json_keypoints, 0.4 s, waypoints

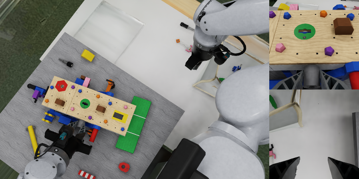R 140 -354 254, -7 15 -99, 12 98 14, 34. L 334 17 231, 17 -69 -70, -97 -24 0, 20. Camera 124 22 1240, 13 -19 -97, -83 -56 0
{"right": {"points": [147.5, -371.9, 372.0, 136.3, -380.2, 249.8, 142.8, -327.2, 257.6]}, "left": {"points": [313.8, 100.5, 315.3, 315.0, 12.6, 231.2, 353.9, 22.2, 231.2]}}

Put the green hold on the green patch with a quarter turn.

{"right": {"points": [30.6, -450.2, 354.4, 41.2, -471.9, 233.8, 23.3, -420.8, 235.2]}, "left": {"points": [314.1, 100.5, 315.3, 324.9, 14.9, 231.2, 344.3, 19.7, 231.2]}}
